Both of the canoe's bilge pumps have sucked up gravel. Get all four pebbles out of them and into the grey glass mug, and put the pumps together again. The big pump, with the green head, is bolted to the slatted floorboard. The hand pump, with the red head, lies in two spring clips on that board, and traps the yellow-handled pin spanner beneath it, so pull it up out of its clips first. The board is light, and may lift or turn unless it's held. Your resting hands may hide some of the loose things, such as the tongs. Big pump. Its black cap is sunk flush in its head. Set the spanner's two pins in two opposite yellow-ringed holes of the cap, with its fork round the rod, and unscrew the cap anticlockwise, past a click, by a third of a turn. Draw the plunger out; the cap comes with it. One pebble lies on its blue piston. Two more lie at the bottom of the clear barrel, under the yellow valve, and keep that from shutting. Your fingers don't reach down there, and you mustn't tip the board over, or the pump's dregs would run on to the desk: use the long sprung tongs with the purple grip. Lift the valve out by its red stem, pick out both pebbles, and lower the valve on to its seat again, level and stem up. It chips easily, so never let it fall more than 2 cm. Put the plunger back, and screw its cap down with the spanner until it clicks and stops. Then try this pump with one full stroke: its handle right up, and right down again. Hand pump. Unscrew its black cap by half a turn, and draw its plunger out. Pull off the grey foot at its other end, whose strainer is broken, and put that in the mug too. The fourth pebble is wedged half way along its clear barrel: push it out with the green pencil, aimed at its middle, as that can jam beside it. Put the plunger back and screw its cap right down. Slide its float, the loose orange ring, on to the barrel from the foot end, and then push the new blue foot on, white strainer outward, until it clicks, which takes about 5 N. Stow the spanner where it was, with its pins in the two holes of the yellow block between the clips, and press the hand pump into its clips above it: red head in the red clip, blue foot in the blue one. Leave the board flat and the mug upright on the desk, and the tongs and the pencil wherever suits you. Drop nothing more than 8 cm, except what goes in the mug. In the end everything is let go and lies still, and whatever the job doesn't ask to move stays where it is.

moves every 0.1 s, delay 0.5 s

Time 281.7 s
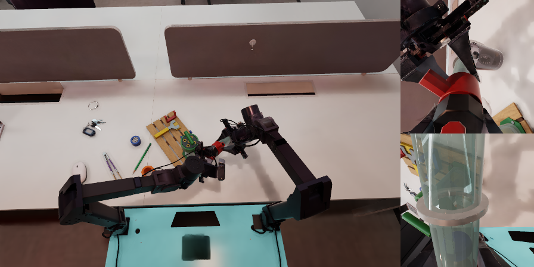C561 R513703347433574507549551429035 L509694338556545570492587451042

R502502501 L501498498503503502490
R502503500 L501499498502502501490
R502503499 L501499498
R502503499 L501499498
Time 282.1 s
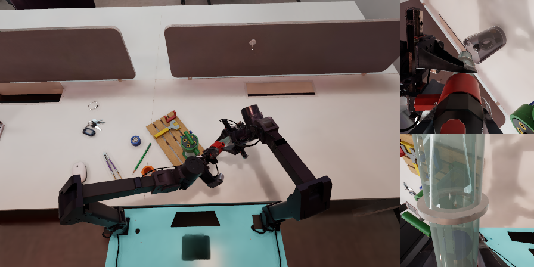C561 R513703347433573508549552430035 L510695338556545570439579497042

R502503499 L500499498
R502503499 L500499498
R502503499498502498490 L500499498
R502503499498502498490
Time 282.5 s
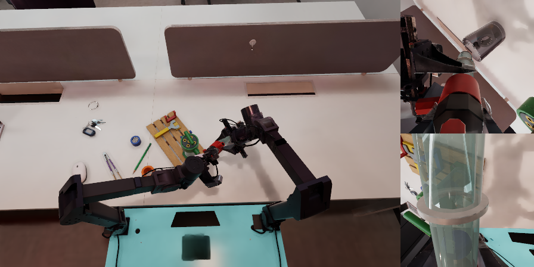C561 R513703347432573508549553431035 L510695338555545570435576503042

R502503499498502498490
R502503499498502498490
R502503499
R503503500
R503503500
R503503500 L501499500500500500525
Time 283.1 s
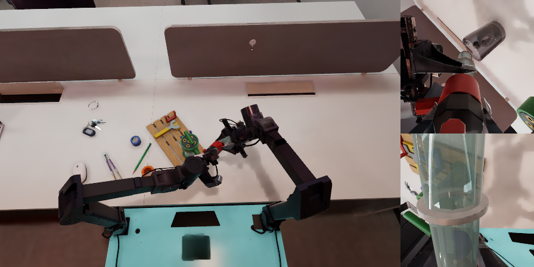C561 R512703348432573508549553431035 L510695338555544571435576504042

R503503500 L501499500500500500525
R503502500 L500499500500500499521
R502499505 L498503501
R501499506 L497504501497498500500
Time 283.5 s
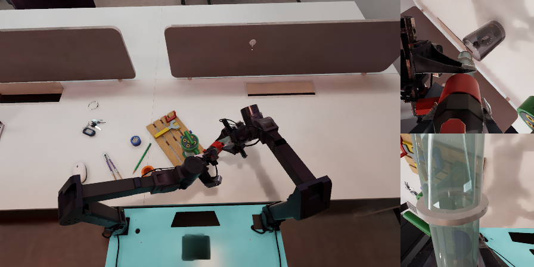C561 R512703347432573508549553431035 L509695338556544570434575504042

R501499506 L497506501497498500500
R501498506 L497506500497498500500
R501498506 L488499490497497500500
R501498506 L479493480497497500500
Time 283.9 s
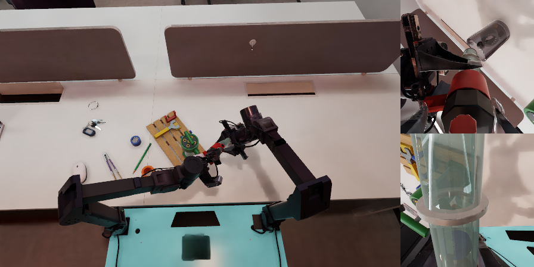C561 R513704346434575506550550429035 L511693338558542570435575508065

R501498505 L477494480497497501500
R501499506 L477494480497497501500
R501498505 L474496478497496502500
R501498505 L476497481497496502500
R501498503503494498490 L470511494492494507516
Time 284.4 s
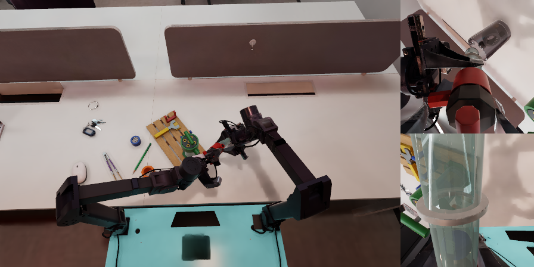C561 R513704346434575506550550429035 L509691335558542569435575509065

R501497501505488496490 L464524504487493512516
R501498500505488496490 L468524506488494511509
R502498498504487495490 L469524504487494511500
R502498498504484494490 L465525505485493511500
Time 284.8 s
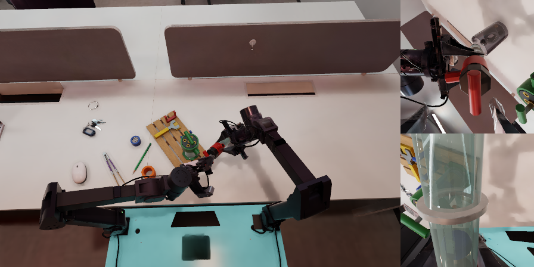C561 R513704346434575506550550429035 L503685325560541569436576510066

R502499498504487495490 L470522504487493510500
R502500497505486495490 L469522503486492510500
R502499496505483494490 L465523503483490510500
R502499498504487495490 L471519502487491508500
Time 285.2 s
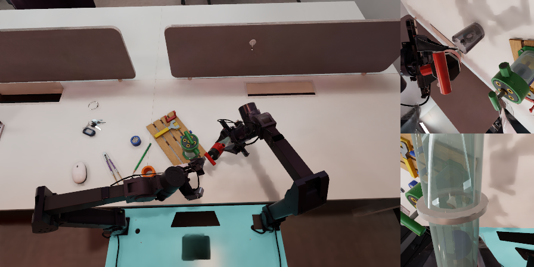C561 R513704346437578501560550437035 L492689325552554566428570500081

R503500497504487495490 L471519501486490508500
R504500497505484493490 L467521503484488509500
R504500497507481492490 L461525504481485511500
R505501496507480492490 L460526501480485511500
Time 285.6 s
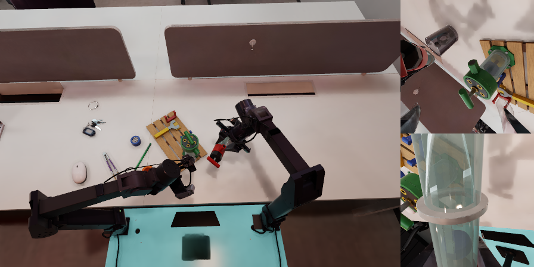C561 R514703345443582494573548452035 L482695327542568560422560486081

R506501496508480492490 L461524500481484509500
R505501496508480492490 L462523500481484509500
R505501496508480493490 L464522499480483508500
R506502497509480493490 L464522498480483508500
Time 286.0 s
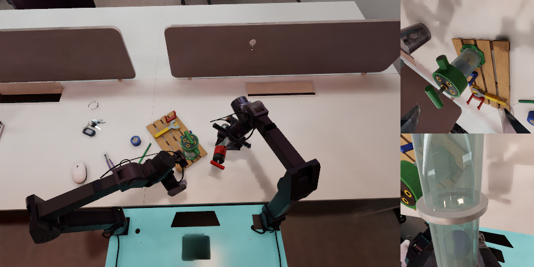C561 R514703344450586488584544470035 L472701329530580551419550469081

R506502497509480493490 L466520497481482507500
R506501498509480493490 L467519496481482506500
R505500499506488495490 L469517496482481505500
R504501500503495497490 L472515495483483504500
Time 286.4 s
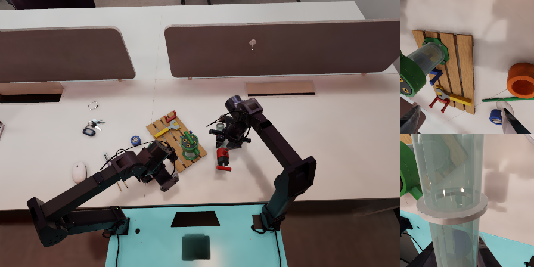C561 R515703343461591485592538496035 L459708330516592537423535447081

R503500501 L479512493487486504500
R502500501 L484512492489489503500
R503500501 L487512492491491503500
R503500501 L487513492491492503500
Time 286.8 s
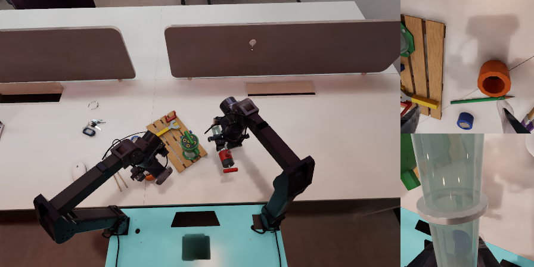C561 R517704341472595487592531524035 L447714332505598518435517426081

R503500501 L489512491492493503500
R503500501 L490511492493493503500
R502500501 L491510492493493503500
R502500500 L490510492493493503500
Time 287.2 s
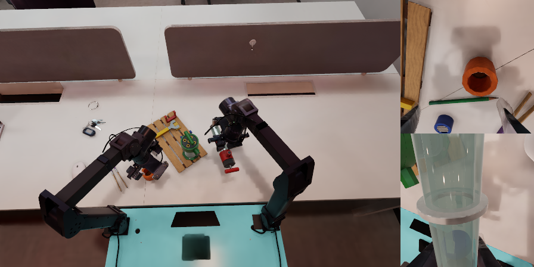C561 R517704341472595487592530525035 L443717332504599510443510419081

L491510492493493503500
L492507492494494503500
L494505491494495503500
L494504491495496503500
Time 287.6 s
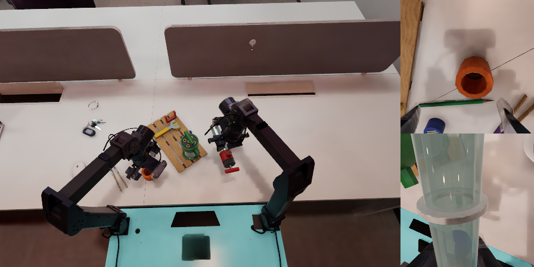C561 R517704342473595487592530526035 L441721332503600505447506416081

L494503491495496503500
L494503491495496502500
L494503491495496502500
L494503491495496503500
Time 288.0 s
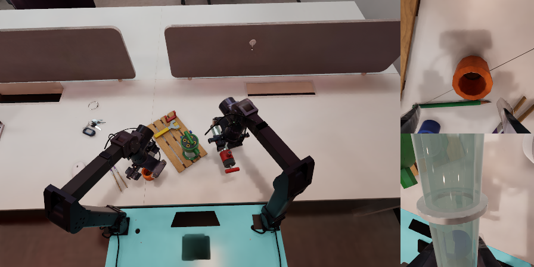C561 R517704342473595487592529526035 L440722333502600504449504414081

L494503490495496503500
L494503491495496503500
L494503491495496503500
L494503490495496503500
L494503491495496503500
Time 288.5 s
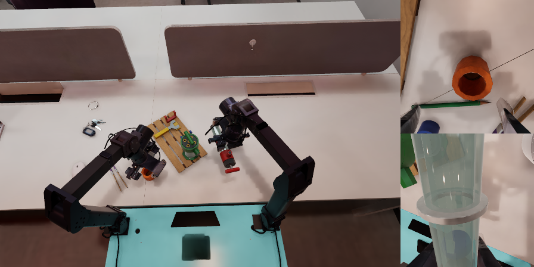C561 R517704342473596488592529526035 L440722333503600503449504414081

L494503491495496503500
R501500499503494499490 L492517486495496503500
R502501498507488498490 L490531482495496503500
R501501499506488498490 L490527484496496503500
R500502500507487498490 L494524491497496502500
R501503500509484498490 L495528494497496502500
R501502499511481498490 L494526493496496502500
R501502500512480498490 L495518493496496502500
R500503500512481499490 L495510493496496502500
R500503501512481500490 L495506491496497503500
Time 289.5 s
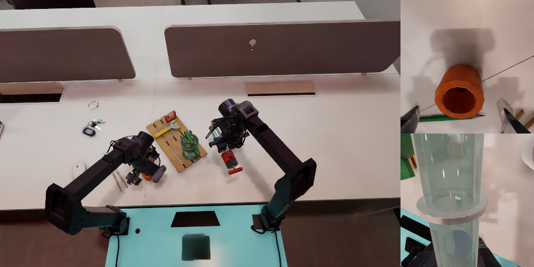C561 R518705341476597490589526537035 L439731330502600502449503414081

R500503501512481500490 L495504491496497503500
R500503502512480501490 L494503490495496503500
R500504502512480502490 L493503490495496503460
R499504502513481502490 L493503490495496503460
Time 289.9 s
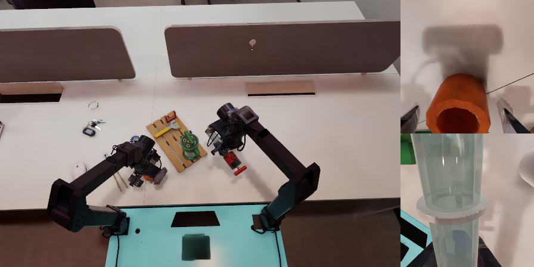C561 R519706340480598497579518559035 L439738330503600503449504414081

R498504502512483503490 L497489489496496501460
R498503503510485503490 L501474489497496498460
R497503504509486503490 L503467489498496497460
R496504502509485505490 L511473487500495491460
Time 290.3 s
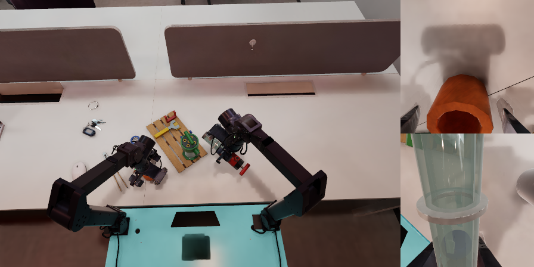C561 R520707339478597505562510577035 L439738331503600504450505414074

R496505501510483506490 L519480485501495487490
R496505501511481508490 L525482487502495483490
R495505502511480508490 L526483489502495482490
R495505502511480509490 L527483490502496481490
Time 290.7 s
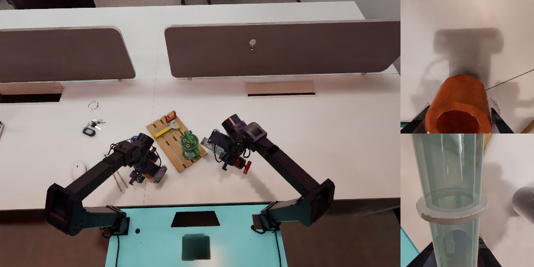C561 R521709338474596511545502589035 L440731331506600506450509414058

R495506501510480510490 L528483490502497480490
R494506500509480511490 L528483491501498480490
R493505500509480511490 L528483492500498480490
R493505500509479512490 L529483492499499480490
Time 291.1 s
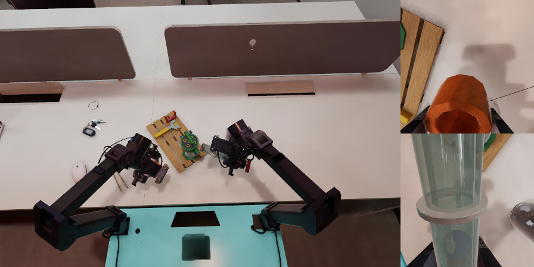C561 R522712337463592515524494597035 L451720330528594517454529416058

R494505500508479513490 L529483492499500479490
R494502500506486509490 L530482493499501479490
R493499501504493506490 L530481494499502479490
R493497502502497504490 L531481494498503479490
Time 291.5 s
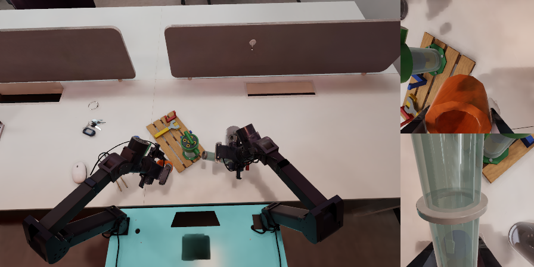C561 R522716335451586513503487599035 L463711329552581525463548421058

R494496502501498504490 L529482495498504480490
R494496502501498503490 L518490496496502487490
R494496501501498503490 L516493497496502490490
R495497502501498503490 L516495496495502491490
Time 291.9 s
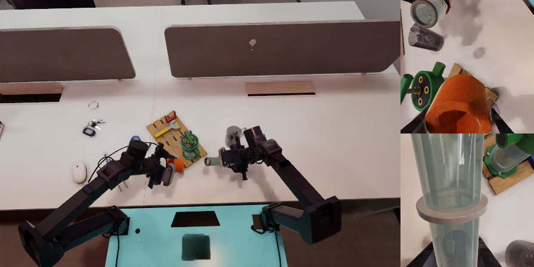C561 R522719335442581509489481598035 L475703327573562527474562426058

R495497502501498503490 L516495497495502491490
R495496502500499503490 L513496497495502492490
R494496502500499503490 L508501498495501496490
R495497502500499503490 L506505499494500498490
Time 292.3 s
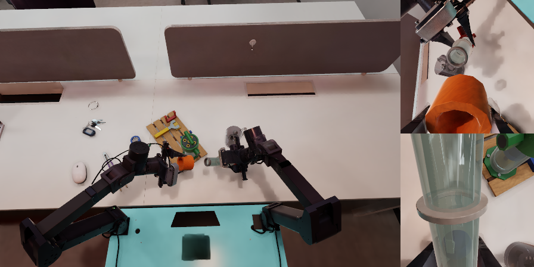C561 R522719335442581509488481597035 L483696327585546524482570431058

R495497502500499503490 L506508500494499499490
R495497501500499503490 L507509500494499500490
R495497501500499503490 L507509500494499500490
R495497502500499503490 L506510501494499500490
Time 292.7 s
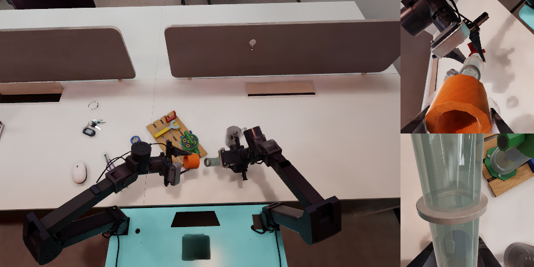C561 R522718335442581509488480597035 L489692326591536521487573433058

R495497502500499503490 L506510502494498500490
R495497501500499503490 L504509501494498501490
R495496501500499503490 L501508501494498501490
R495496502500499503490 L499508501494497502490
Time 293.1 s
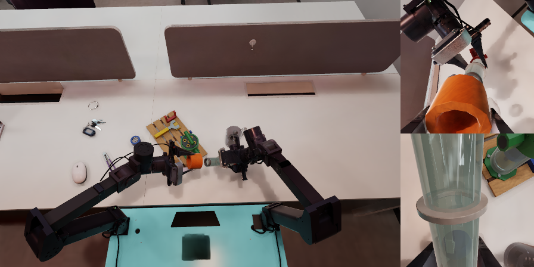C561 R522718335442581509488481597035 L492692326592533519488574433058

R495497502500499503490 L499508501494498502490
R495497502501499503490 L499508501494498502490
R495496502501499503490 L499508500494498502490
R495496502501499503490 L499507500494498502490
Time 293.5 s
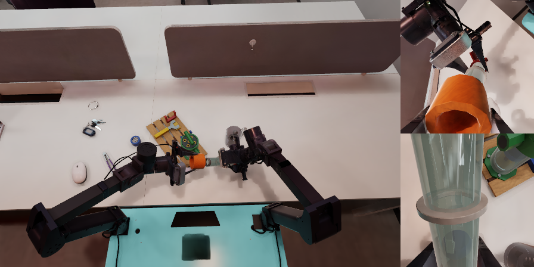C561 R522719335442581509488481597035 L494693326593531518488574434058

R495497501500499503490 L498507500494498502490
R495497502500499503490 L498507501494498502490
R495497502500499503490 L499507500494498502490
R495497501500499503490 L499507499494498502490
R495497501500499503490 L499507500494498502490
R495497502500499503490 L498507501494498502490
R495497502501499503490 L498507501494498502490
R495497502501499503490 L499508500494498502490
R495497502500499503490 L499507499494498502490
R495497501500499503490 L499507500494498502490
R495497501500499503490 L498508501494498502490
R495497501500499503490 L498507501494498502490
R495497501500499503490 L499507500494498502490
R495497501500499503490 L499507499494498502490
R496497502500499503490 L499507500494498502490
R497498502 L499507500494498502490
R498498501 L499507500494498502490
R499499501 L498507501494498502490
R499499501 L498508501494498502490
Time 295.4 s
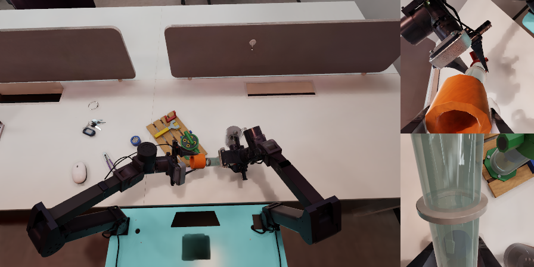C561 R521718335441580508487481597035 L494693327593531519488574434058

R499499501 L500514500489498502490
R499499501 L502520500485498503490
R499499501 L505521501486498502490
R499499501 L507518501490498502490
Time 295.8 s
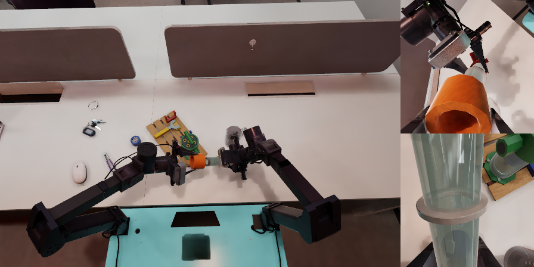C561 R521718335440579508487481597035 L494693327593531519488574434058

L507510500493498502490
L505505500493498503490
L505503500493497507490
L504504500493495512490
L502507500493495516490
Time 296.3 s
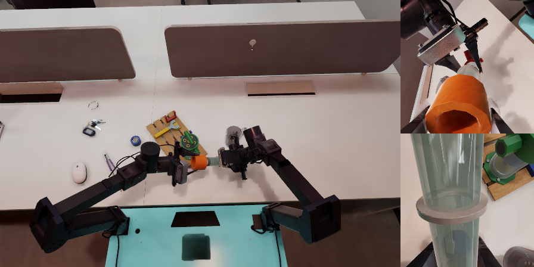C561 R521718335440579508487481597035 L495697327593534517488568428058

L501507500493495517490
L502509500493495516490
L502510500493495515490
L505513501494496510490
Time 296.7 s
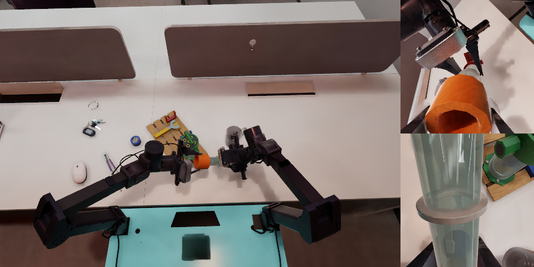C561 R520718335439579508487480597035 L498696328591539517485566426058

L507516502495497506490
L509517503496497503490
L510516503496497502490
R498498499 L510515502495497502490
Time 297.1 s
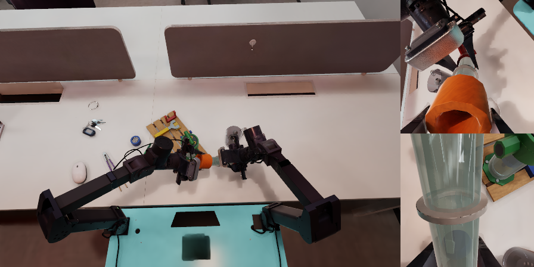C561 R520718335439579508487480597035 L500697328583553518478561424058

R495496498500498503490 L507512500495497502490
R492495498501497504490 L505512500495498502490
R492495498501497504490 L505512500495498502490
R493495498501497504490 L505513500495498502490
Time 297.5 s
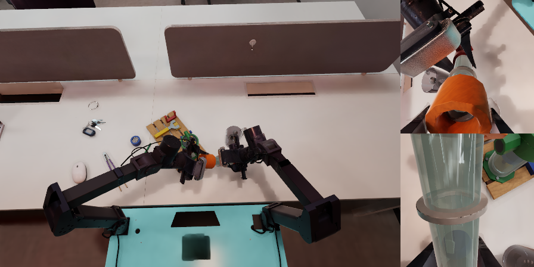C561 R522719336442581509489481597035 L504700330579558519475560424058

R493495497500497504490 L505513500495497502490
R493495497501497504490 L505513500495497502490
R493495497501497504490 L504513500494497502490
R495496498501497503490 L501511500494497503490
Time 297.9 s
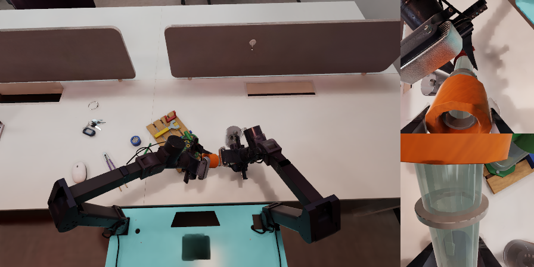C561 R522719336443581510489481598035 L506701330580557519475560424058

R495496498501497503490 L499510499495497503490
R495496498501497503490 L498509499495497503490
R495496498501497503490 L498509499495497503490
R495496498501497503490 L498509499495497502490
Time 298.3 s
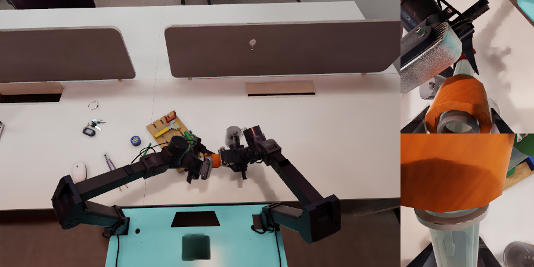C561 R522719336442581509489481598035 L509703331580557519475560424058

R495496498501497503490 L498509499495497502490
R495496498501497503490 L498509499495497502490
R495497498500497503490 L498509499495497502490
R495497498500497503490 L498509499495497503490
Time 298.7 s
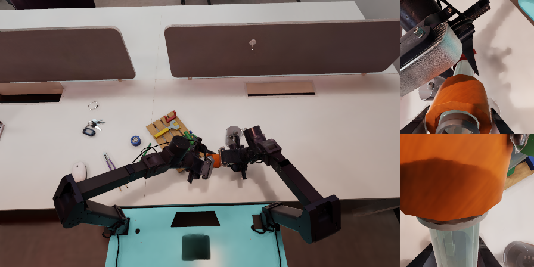C561 R522719336442581509489481598035 L509703331580557519476560424058

R495497498500498503490 L498509499496498503490
R495496498500498503490 L497509499497499503490
R495497498500498503490 L497508499497499503490
R495497498500498503490 L497508499497499503490
R495497498500498503490 L497509499497499503515
R495497498500498503490 L497508499497499503515
R496497498 L497508499497499503512
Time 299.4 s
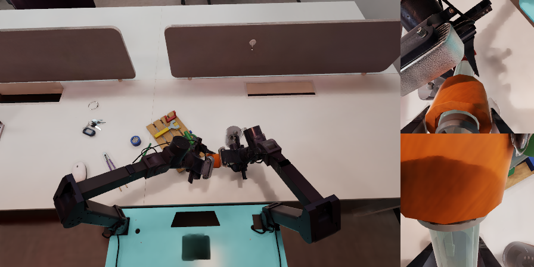C561 R522719336442581509489481597035 L510703331580557519477559422058

R509505504500504495490 L497504500498499502500
R510507505500505494490 L497504500
R510507505500505494490 L497504500
R510507505500505494490 L497503499
R511507505499505494490 L486495496
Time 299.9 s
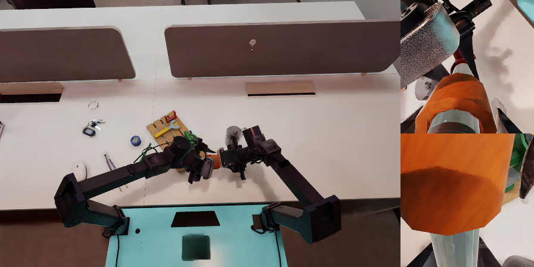C561 R518716334435576506484479597035 L510705331579558518476558422070

R511507504499505494490 L474486493
R510507504499505494490 L467480491
R510508504499505494490 L466481491
R510507504499505494490 L465496500494494506500
R510507504499504494490 L465509511491488509500
R510507504499504494490 L474512512491489508500
